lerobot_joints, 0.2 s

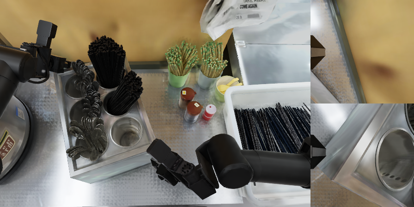R joints -47 -36 80 -127 -87 47 -51, 284 57 146, 36 49 -79, 80 -60 0, 0. L joints -74 47 -71 -55 61 48 -17, 650 395 196, 54 -18 -82, -31 -95 0, 0. Camera 155 62 864, 43 -1 -90, -1 -100 0
{"right_j1.pos": -47.5, "right_j2.pos": -35.6, "right_j3.pos": 80.0, "right_j4.pos": -126.8, "right_j5.pos": -87.0, "right_j6.pos": 47.2, "right_j7.pos": -51.0, "right_grip.pos": 0, "left_j1.pos": -73.6, "left_j2.pos": 46.8, "left_j3.pos": -71.3, "left_j4.pos": -55.2, "left_j5.pos": 61.4, "left_j6.pos": 48.1, "left_j7.pos": -17.3, "left_grip.pos": 0}

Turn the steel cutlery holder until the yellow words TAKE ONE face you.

{"right_j1.pos": -48.4, "right_j2.pos": -35.1, "right_j3.pos": 79.6, "right_j4.pos": -125.5, "right_j5.pos": -87.1, "right_j6.pos": 47.5, "right_j7.pos": -49.9, "right_grip.pos": 0, "left_j1.pos": -72.3, "left_j2.pos": 49.1, "left_j3.pos": -70.6, "left_j4.pos": -59.0, "left_j5.pos": 62.9, "left_j6.pos": 48.5, "left_j7.pos": -15.6, "left_grip.pos": 0}
